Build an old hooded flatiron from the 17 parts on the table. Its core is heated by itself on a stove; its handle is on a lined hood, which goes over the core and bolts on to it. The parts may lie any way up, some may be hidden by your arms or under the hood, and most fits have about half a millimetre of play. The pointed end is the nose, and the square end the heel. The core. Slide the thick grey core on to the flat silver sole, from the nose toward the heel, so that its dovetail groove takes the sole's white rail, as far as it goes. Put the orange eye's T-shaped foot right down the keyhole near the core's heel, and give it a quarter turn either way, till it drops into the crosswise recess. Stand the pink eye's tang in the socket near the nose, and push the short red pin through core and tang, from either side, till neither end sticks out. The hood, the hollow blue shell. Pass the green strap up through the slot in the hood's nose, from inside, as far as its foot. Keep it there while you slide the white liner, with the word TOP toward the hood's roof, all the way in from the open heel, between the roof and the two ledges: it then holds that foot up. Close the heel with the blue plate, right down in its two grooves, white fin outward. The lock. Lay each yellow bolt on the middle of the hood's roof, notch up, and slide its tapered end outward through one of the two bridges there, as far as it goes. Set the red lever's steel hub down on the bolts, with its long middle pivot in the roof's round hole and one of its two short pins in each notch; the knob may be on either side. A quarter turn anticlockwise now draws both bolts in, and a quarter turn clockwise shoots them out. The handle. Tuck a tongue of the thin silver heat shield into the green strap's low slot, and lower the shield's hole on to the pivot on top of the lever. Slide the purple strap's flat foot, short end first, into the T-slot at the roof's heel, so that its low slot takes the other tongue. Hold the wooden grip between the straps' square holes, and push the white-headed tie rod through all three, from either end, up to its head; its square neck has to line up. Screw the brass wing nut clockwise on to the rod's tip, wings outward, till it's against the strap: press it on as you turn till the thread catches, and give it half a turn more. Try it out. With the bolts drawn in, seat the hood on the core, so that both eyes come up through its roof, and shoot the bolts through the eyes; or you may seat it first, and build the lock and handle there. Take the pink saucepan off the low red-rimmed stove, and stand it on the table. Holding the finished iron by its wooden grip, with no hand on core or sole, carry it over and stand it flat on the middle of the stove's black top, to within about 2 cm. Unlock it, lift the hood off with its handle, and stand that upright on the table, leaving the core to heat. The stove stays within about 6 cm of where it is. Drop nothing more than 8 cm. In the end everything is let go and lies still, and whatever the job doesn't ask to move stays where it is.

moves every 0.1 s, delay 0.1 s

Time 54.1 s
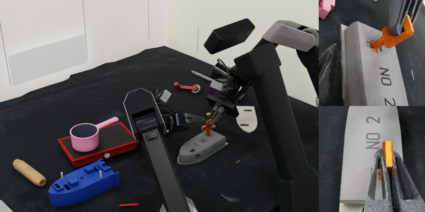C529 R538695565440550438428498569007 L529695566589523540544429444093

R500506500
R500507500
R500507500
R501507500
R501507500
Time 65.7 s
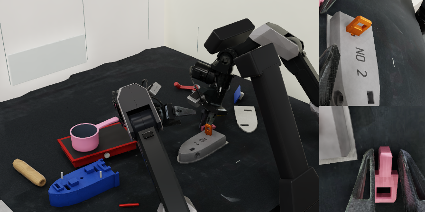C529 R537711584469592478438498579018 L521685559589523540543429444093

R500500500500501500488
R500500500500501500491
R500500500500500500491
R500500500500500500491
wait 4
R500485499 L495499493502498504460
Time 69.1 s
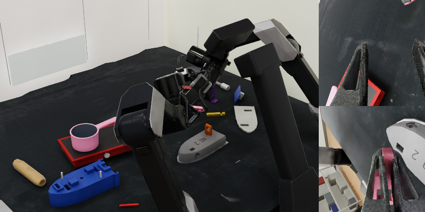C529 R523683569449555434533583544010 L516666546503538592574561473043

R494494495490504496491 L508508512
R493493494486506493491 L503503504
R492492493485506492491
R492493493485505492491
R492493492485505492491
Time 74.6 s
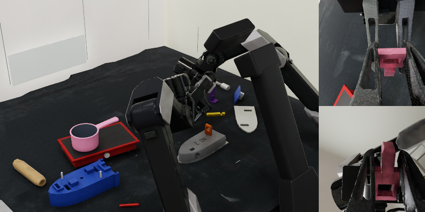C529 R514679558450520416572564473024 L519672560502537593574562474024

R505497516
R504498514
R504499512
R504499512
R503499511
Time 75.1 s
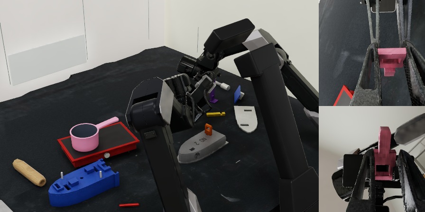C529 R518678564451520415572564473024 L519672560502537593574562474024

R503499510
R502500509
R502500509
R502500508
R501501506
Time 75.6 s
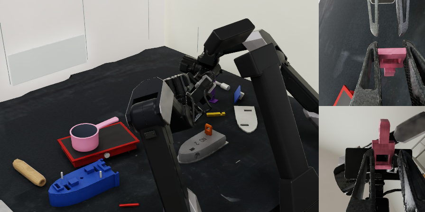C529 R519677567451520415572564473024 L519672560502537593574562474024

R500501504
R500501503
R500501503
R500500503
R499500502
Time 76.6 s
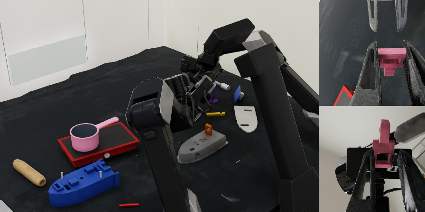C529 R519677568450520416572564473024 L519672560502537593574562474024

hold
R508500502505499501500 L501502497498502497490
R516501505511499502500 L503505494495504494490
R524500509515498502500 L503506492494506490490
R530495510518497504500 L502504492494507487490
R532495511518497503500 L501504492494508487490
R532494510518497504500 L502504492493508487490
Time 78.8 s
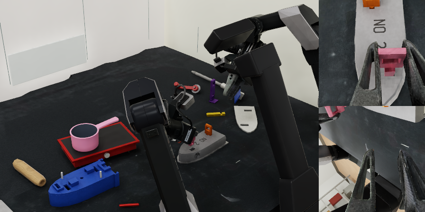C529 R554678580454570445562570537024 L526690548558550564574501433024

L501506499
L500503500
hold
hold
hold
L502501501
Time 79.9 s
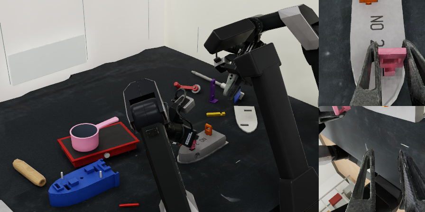C529 R554678580454570445562570537024 L527693548559551563573499432024

L501499502
hold
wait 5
L499503499
L498506499500499500490
L498505499
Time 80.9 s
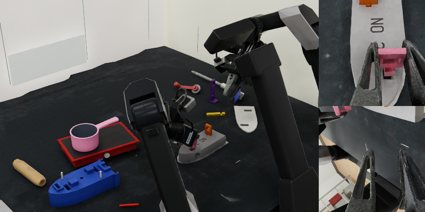C529 R554678580454570445562570537024 L527693549559550563573500432024

L499505498
L499504498
L499504499
L499505499
L499507499
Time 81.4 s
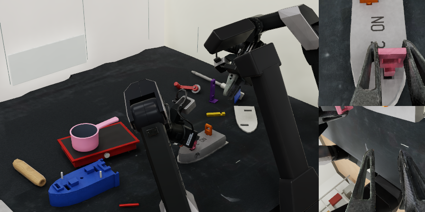C529 R554678580454570445562570537024 L527694549559550563573500432024

L499509498
L500512498
L500500500500500500490
hold
hold
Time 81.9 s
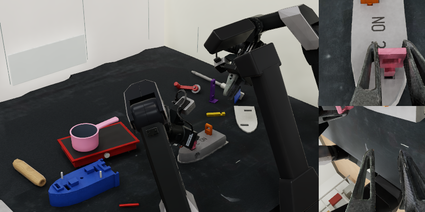C529 R554678580454570445562570537024 L527695549559549564573500432024

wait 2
L499501501
L499502501499500500490
L500503501
L500504500
L500505500
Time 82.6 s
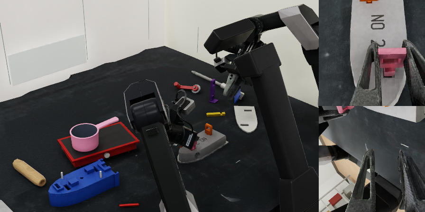C529 R554678580454570445562570537024 L527695549559550564573499432024

L501507500
L501509500
L500511499
L500512498
L500514498
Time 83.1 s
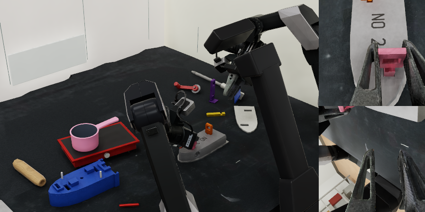C529 R554678580454570445562570537024 L527697550559549564574500432024

L501511498
L500508498
L500505498
L500503498
L500503498
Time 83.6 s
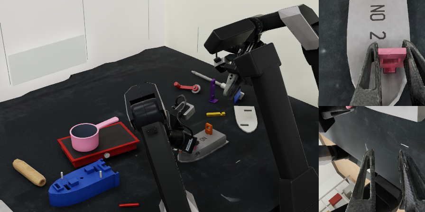C529 R554678580454570445562570537024 L527699550559550564574500432024

L500503498
L500502499
L500502499
hold
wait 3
L500501499500500500514
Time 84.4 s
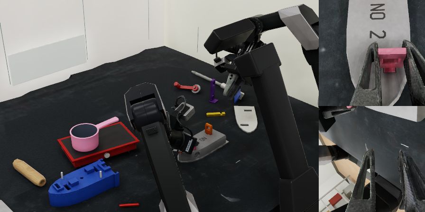C529 R554678580454570445562570537024 L527700549559550564574500432024

L500500499500500500512
L500500500500500500508
L500498502
L500498502
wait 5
L492492490
L483486480500499500500
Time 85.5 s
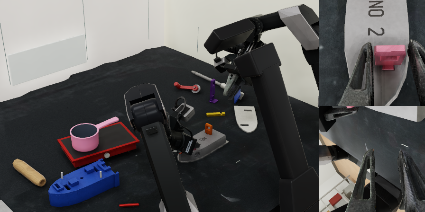C529 R554678580454570445562570537024 L526700548559550563573499432034

L485486483
L490488488500491500495
L493493487499484499495
L494496483498482499500
L494494483499482499500
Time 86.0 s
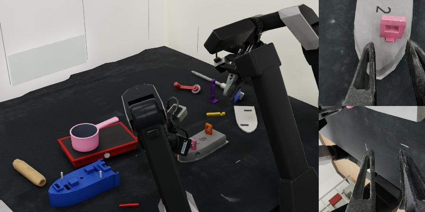C529 R554678580454570445562570537024 L520697541546552572585496448030

L493495483499481499500
L493496482499481499500
L494497482499482499500
L494497483498482499500
L494497483498482499500
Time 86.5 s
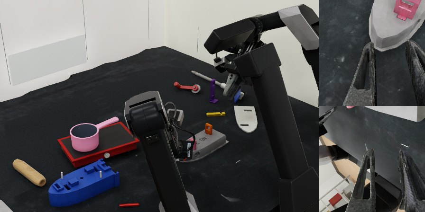C529 R554678580454570445562570537024 L515697535522554581597494477030

L494496483499482499500
L494497483499482499500
L494497483498482499500
L494498483498482498500
L494497484499482498500
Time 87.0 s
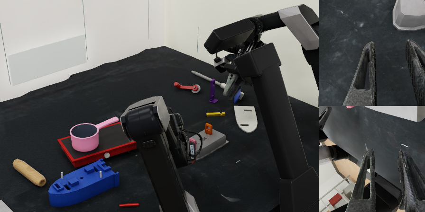C529 R554678580454570445562570537024 L510696526492558581598492515030

L494498484498483499500
L494499483498483499500
L494498484498482499500
L494498485498482499500
L494498485498482499500
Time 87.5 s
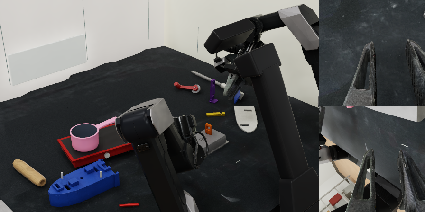C529 R554678580454570445562570537024 L506696518467562571587492548030

L493498485498482499500
L493497486499482498500
L493497487499482499500
L493497487498482499500
L494497487498483499500
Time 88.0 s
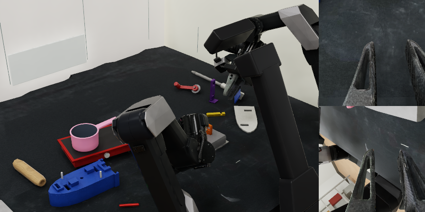C529 R554678580454570445562570537024 L503696510446565554566492575030

L493497487498483499500
L493498487497482499500
L493498487496483500500
L494498488495484500500
L494499487495483500500
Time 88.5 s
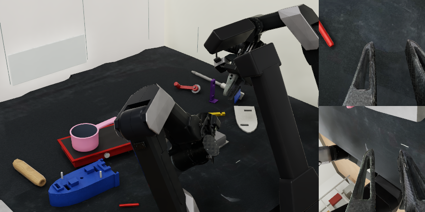C529 R554678580454570445562570537024 L498695502433568531535492593030

L494500487494483500500
L494502487494483500500
L494502487494483500500
L493502487494483500500
L493502487495482499500
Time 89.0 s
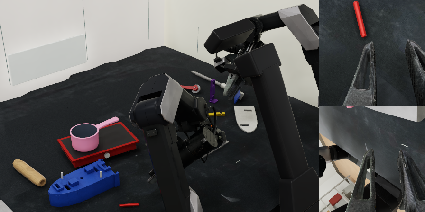C529 R554678580454570445562570537024 L496694496428570507506496600030

L491505491497489499500
L490507495498496500500
L491507496500496500500
L492505495500497500500
L493504496
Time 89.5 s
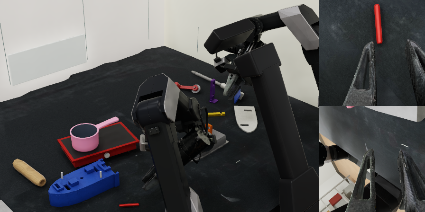C529 R554678580454570445562570537024 L492698493429570493491501600030

L493504495501498500500
L493504496
L493503496500498501500
L494502496
L497501497
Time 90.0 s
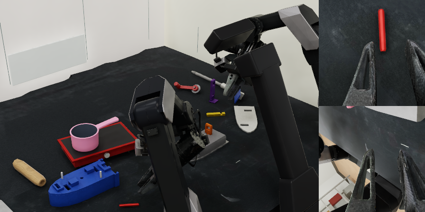C529 R554678580454570445562570537024 L489700492429570491489501599030

L498499498
L499498499
L499498499
L499499499
L500509499
L501518498
L501515497
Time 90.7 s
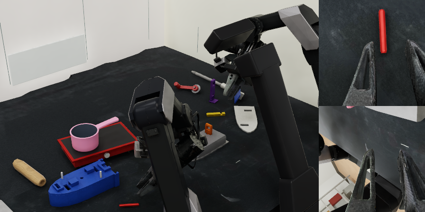C529 R554678580454570445562570537024 L489702491429570492488500599030

L501513497
L501515498
L501516498
L501511498
L498508498500500500500
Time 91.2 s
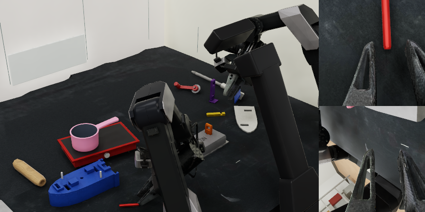C529 R554678580454570445562570537024 L489709491429570492488500599030

L496507498
L495506498
L495506498
L495505498
L496504498
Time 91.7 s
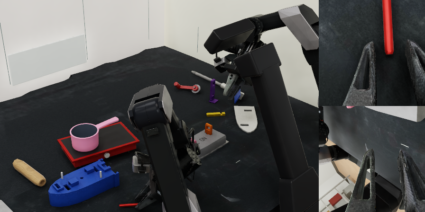C529 R554678580454570445562570537024 L487711491429570492489500599030

L498503498500499499470
L500503498499499498470
L501503498499499498484
L502503499499500499493
L502503499499500499494
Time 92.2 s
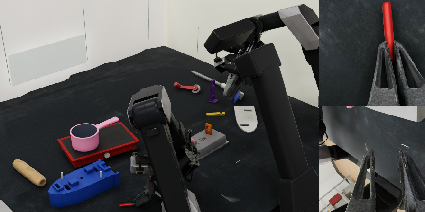C529 R554678580454570445562570537024 L486711491429570492488499599007

L502503499499500499494
L501502499
L501502499
L501502499
L501502499
L501502499
L501502499
L501502499
L501502499
R496502496501496502540 L500487497
R491503493502492505540 L499472496
R492503494501494504540 L497474501
R492506494501494503535 L492471501505501500494
R490506493503491505523 L488466494505503501494
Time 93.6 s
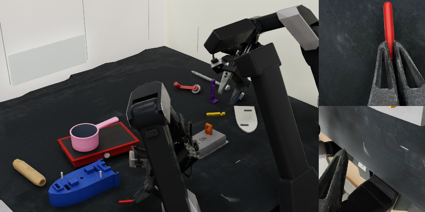C529 R552679578455569443556571543078 L486706488430571489488504599007

R488507491504490506509 L484459492507503501494
R491505494502494504500 L489471496506501502494
R491505493501493504500 L488471495507500502494
R489506492502491506500 L487467492505503501494
R487508491503490506500 L483459489508503501494
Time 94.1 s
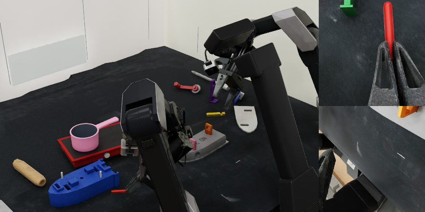C529 R547681575457568441542573553093 L482694484431572494494502600007

R492506494502494503500 L488471493507501501494
R491505494502494504500 L489471493508501501494
R489505493503491506500 L488466492506504501494
R487507491503490507500 L486459490508504501494
R484509489503488508500 L495460498511507500494
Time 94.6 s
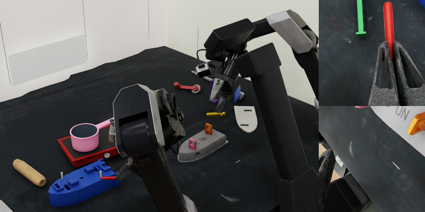C529 R542683571459567438525574563093 L476678479432573503502497600007

R482510487504486510500 L505462506514512499494
R482511486504486510500 L515477517513514499494
R483511487503487509500 L522491524511514499494
R488509490502490506500 L518497520507511500494
R488509491502491505500 L520499521507512500494
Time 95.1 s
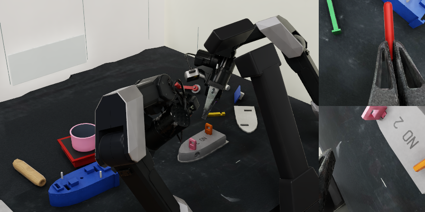C529 R535686566462565434499571571093 L483670485439574527520481596007

R486509489503489507500 L523498525509512499494
R488508490502491507500 L520498521508510499494
R488509490502491506500 L520499521509510499494
R486509489503489508500 L523499523511512499494
R487508490502490507500 L517497517510508499494
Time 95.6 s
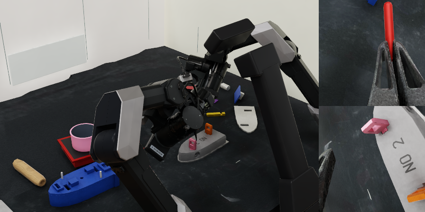C529 R528689562464564432475564573093 L497671497451572549541469586007

R494507494500495502500 L515500516509505498494
R498504498 L519504521508507498494
L520507520508507498494
L519511518507504499494
L518516518506502499494
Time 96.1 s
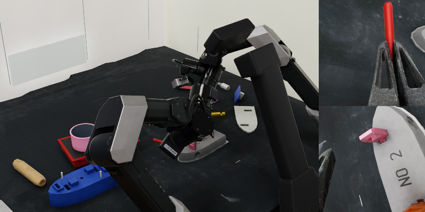C529 R526690560466563430471563572093 L506674506461568562550459576007

L520520520504503500494
L512514511
L511515511501501501494
L515517516502502500494
L519523519502502500494
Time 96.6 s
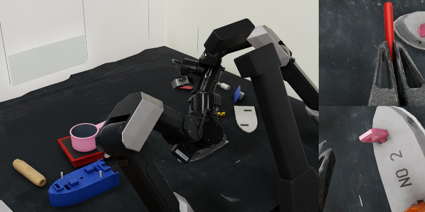C529 R526690560466563430471563572093 L516682515467564569554453570007

L520526519501502501494
L519527518501502502494
L520527518501502501494
L520528518500502501494
L520528518500501501494
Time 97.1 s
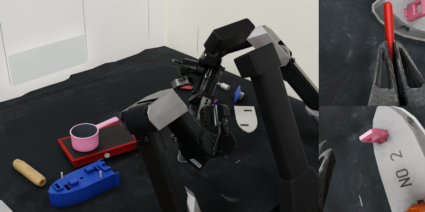C529 R526690560466563430470563572093 L527694525471562573557450565007

L518526516501501501494
L512518510
L508515508
L507511510501500501494
L507510510
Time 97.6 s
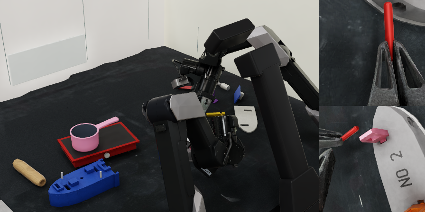C529 R526690560466563430470563572093 L534704531474562574559450563007

L506508508
L504505508
L503502507
L502501506502499500494
L502501506
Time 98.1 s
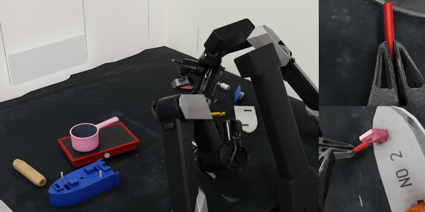C529 R526690560466563430470563572093 L538708533474562574560450562007

L501502506
L501502506
L499499504
L498497503
L497495502
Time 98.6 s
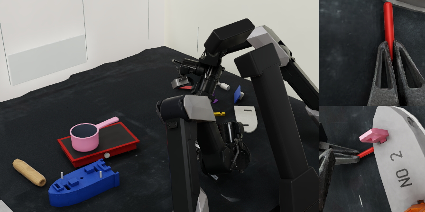C529 R526690560466563430470563572093 L539710534475562574560450562007

L497495502
L497495502
L497495502
L497495502
L498497501
L499498500
L499498500
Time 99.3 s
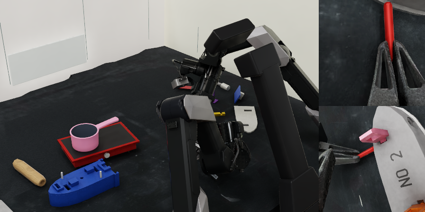C529 R526690560466563430470563572093 L539709535474561575559449562007

hold
hold
hold
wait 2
L497500500500500501493
L494499501
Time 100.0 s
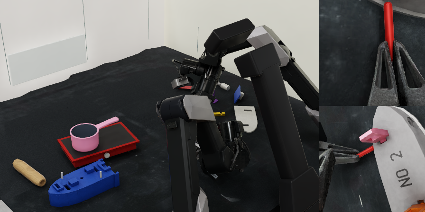C529 R526690560466563430470563572093 L538709535473561575560449562007

L496499501
L498499500
hold
hold
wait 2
R495503500505501501460
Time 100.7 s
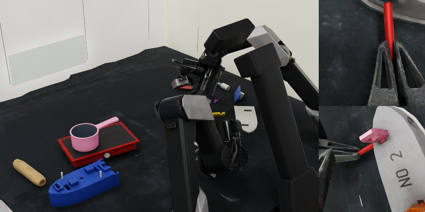C529 R526690560466563430470563572093 L537708536472560575559449563007

R490507499510501503460
R484509496515500505460
R483511496518500505460
R483511495518500506460
R484512495518500506469
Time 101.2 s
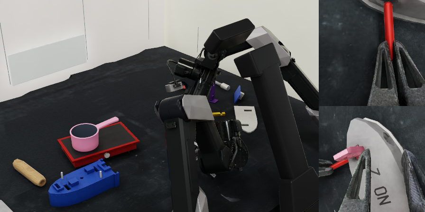C529 R519696560462576448468542585022 L537708536473560575559449562007

R491514496511500503486
R497514497503500501500
R499515500501500500500
R500515501
R500513502502501499500
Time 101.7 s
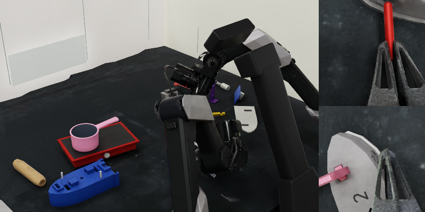C529 R515702558458581458466529589000 L537708535473560575559449562007

R500512502
R500510502
R500510501
R500510502501500499500
R500508502
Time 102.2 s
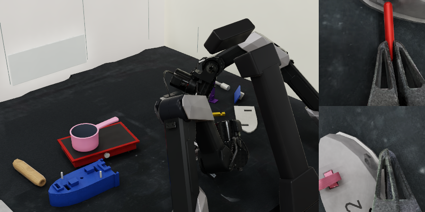C529 R515705558459581459466528590000 L537708535473560575560449562007

R501506503
R501503503
R501502503
R501502502
R501502502
R500501502
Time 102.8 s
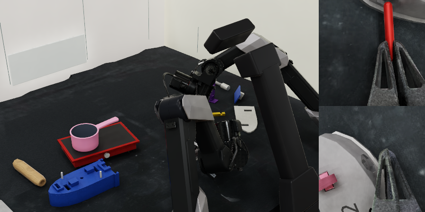C529 R515707558459582459466528590000 L537708535473560575560449562007

hold
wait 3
R501501499 L499501502500501501493
R502502498 L498501504
R503502497 L497501503
R503502496 L497501503
